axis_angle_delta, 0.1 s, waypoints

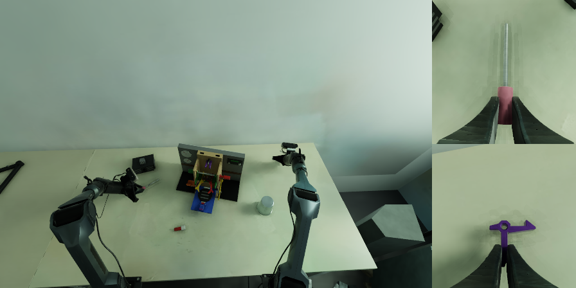R 593 -474 35, 55 -12 -83, -22 -98 0, 5. L 430 325 38, 36 -47 -81, -80 -60 0, 14. Camera -54 -41 936, 66 -3 -75, -3 -100 1

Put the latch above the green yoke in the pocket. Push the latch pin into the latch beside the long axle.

right position: 0.0 0.0 2.4; rotation: 0.30 -0.88 0.36 1.1; gripper: 0.0
left position: 0.0 0.0 2.2; rotation: -0.35 -0.07 -0.93 0.6; gripper: 0.0
